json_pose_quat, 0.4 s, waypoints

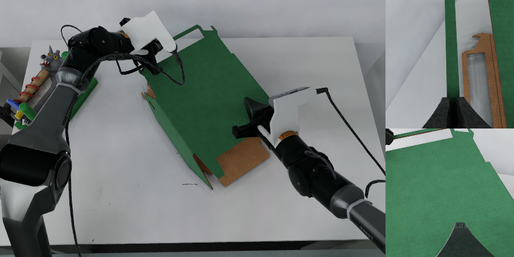R 370 -114 182, 84 42 -35, 39 -91 -15, 0. L 535 95 171, 54 -45 -71, -80 -54 -27, 9. Camera 4 -3 850, 42 1 -91, 0 -100 -1
{"right": {"position": [0.370, -0.114, 0.182], "rotation": [0.174, -0.812, -0.123, -0.543], "gripper": 0.000}, "left": {"position": [0.535, 0.095, 0.171], "rotation": [0.057, 0.793, -0.476, 0.376], "gripper": 0.009}}

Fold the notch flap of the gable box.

{"right": {"position": [0.326, -0.099, 0.174], "rotation": [0.177, -0.752, -0.215, -0.598]}, "left": {"position": [0.538, 0.099, 0.168], "rotation": [0.046, 0.792, -0.478, 0.378], "gripper": 0.000}}
